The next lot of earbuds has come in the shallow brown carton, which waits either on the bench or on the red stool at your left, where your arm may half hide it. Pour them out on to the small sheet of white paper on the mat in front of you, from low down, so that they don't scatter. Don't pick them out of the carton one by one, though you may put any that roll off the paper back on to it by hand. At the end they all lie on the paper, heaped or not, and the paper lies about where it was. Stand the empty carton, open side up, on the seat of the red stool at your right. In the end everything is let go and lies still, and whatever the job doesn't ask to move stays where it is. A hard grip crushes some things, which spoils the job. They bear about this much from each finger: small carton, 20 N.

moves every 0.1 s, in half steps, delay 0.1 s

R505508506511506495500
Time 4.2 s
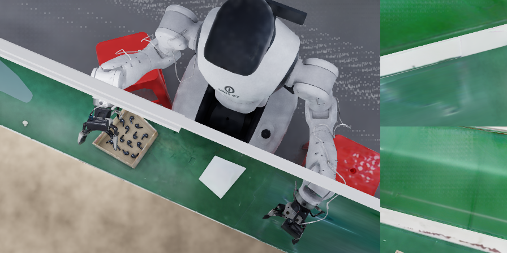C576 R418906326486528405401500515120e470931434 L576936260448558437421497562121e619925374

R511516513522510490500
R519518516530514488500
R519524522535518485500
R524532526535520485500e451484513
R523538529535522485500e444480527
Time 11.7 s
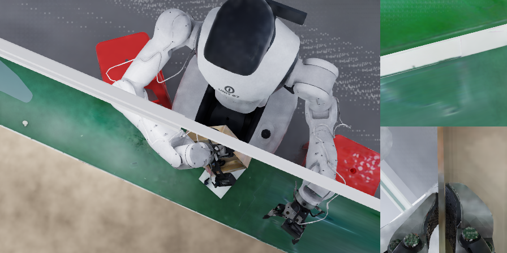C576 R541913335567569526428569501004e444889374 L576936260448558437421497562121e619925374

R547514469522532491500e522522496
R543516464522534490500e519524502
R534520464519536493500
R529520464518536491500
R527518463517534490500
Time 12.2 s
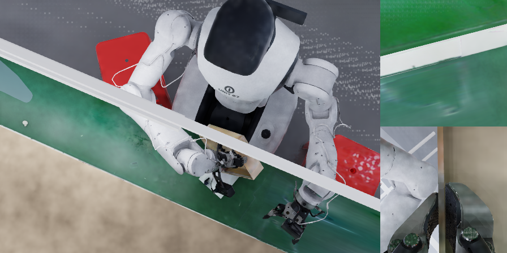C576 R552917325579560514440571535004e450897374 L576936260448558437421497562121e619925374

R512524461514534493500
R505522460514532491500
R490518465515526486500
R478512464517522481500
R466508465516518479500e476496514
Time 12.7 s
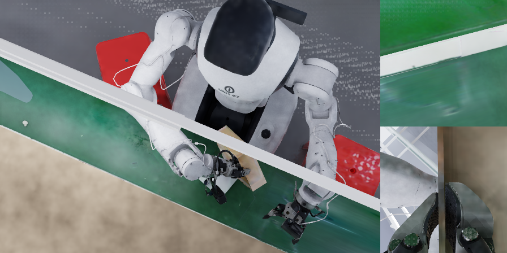C576 R553921314586550499460570559004e450902378 L576936260448558437421497562121e619925374

R459504471514512478500e469480508
R452508474512510483500
R458506478512508483500
R462506481511508481500
R459506480511508481500e484492508
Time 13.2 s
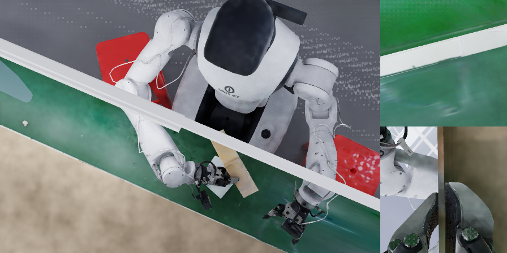C576 R543921307594534494480568570004e445901381 L576936260448558437421497562121e619925374

R460508481511508481500e484490508
R459512484510508484500
R460512486509508482500
R461514488510508480500
R461516488510508480500
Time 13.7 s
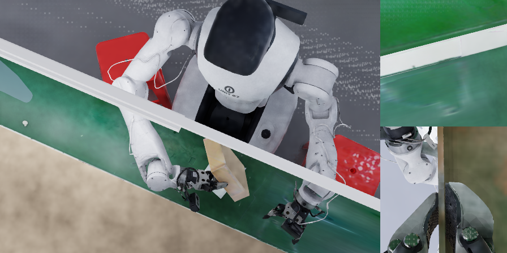C576 R533922302598518490496564577004e443901383 L576936260448558437421497562121e619925374

R459516489508508480500
R460516490508510480500
R462516490510510480500
R462518494510508480500
R463516493508508480500
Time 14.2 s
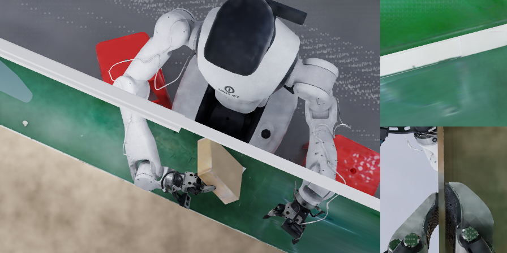C576 R522926299599501483514557581004e444905386 L576936260448558437421497562121e619925374

R464512495506508480500
R465510497506508480500
R466510499507508479500
R468510498507508479500
R471510499506506480500
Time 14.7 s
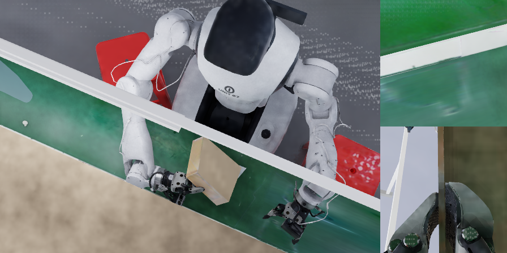C576 R512928298596484476529548583004e447908387 L576936260448558437421497562121e619925374

R471508500507506481500
R485506501504504489500
R496504502
hold
hold
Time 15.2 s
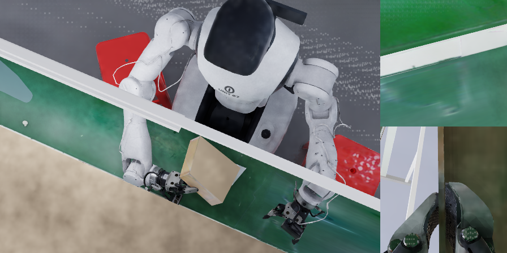C576 R507930298593476472536542583004e449910387 L576936260448558437421497562121e619925374

hold
hold
hold
hold
hold
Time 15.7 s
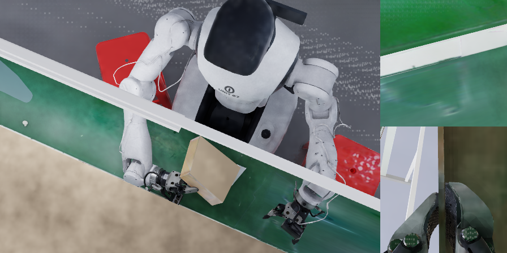C576 R507930298593475472536542583004e449910387 L576936260448558437421497562121e619925374

hold
hold
R484492519500504500500
R469484537501506502500
R441478566502510504500
R426472586502514504500
